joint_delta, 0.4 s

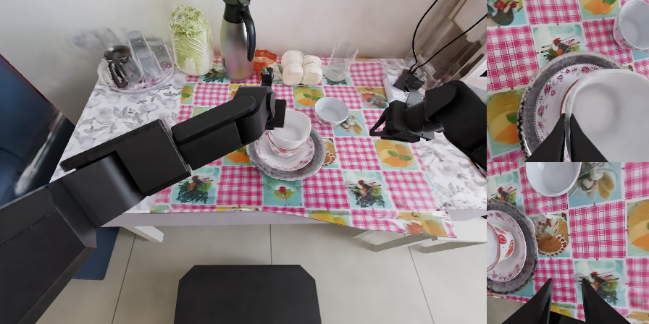R joints -28 52 38 -102 -73 -39 65, 546 -316 163, 31 21 -93, -12 -96 -26, 30. L joints 45 -7 -67 82 57 48 -55, 609 -53 132, 41 -31 -85, -25 -94 23, 4. Torso joints 40. Base. Camera 218 25 591, 50 -1 -87, 0 -100 1

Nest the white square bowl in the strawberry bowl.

R500500500500500500500501 L492503500486500487515496
